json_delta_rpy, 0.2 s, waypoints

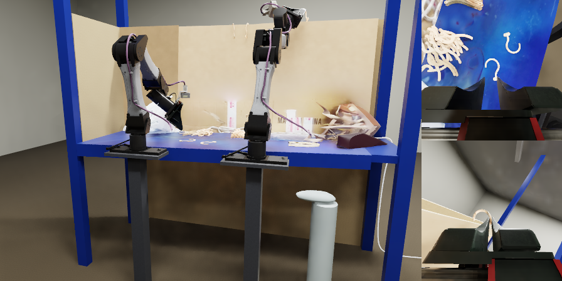R 518 -352 587, 65 -30 70, -76 -35 55, 5. L 254 152 67, 29 -71 -64, -93 -37 -1, 30. Camera -1009 -361 268, 94 28 -19, 28 -96 0

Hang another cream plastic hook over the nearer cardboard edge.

{"right": {"position": {"x": -0.2, "y": 0.4, "z": 0.2}, "rotation": {"roll": 0.0, "pitch": 0.2, "yaw": 0.5}, "grip": 0.00}, "left": {"position": {"x": -7.8, "y": -3.9, "z": -8.9}, "rotation": {"roll": -0.6, "pitch": 2.1, "yaw": -0.4}}}
